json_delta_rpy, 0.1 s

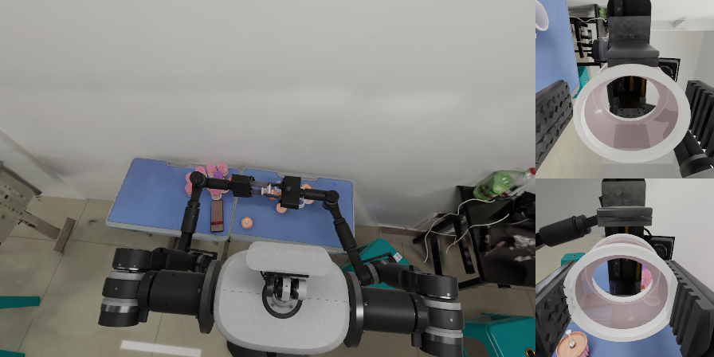R 483 64 210, 4 100 -1, 100 -4 -1, 47. L 486 81 208, -3 -100 0, -1 0 100, 66. Camera -91 36 1301, 50 3 -87, 8 -100 1

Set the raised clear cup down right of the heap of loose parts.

{"right": {"position": {"x": 0.0, "y": -11.0, "z": 0.1}, "rotation": {"roll": -0.1, "pitch": -0.1, "yaw": 0.1}, "grip": 0.54}, "left": {"position": {"x": 1.6, "y": 10.7, "z": -0.7}, "rotation": {"roll": 0.2, "pitch": -0.2, "yaw": 0.1}}}
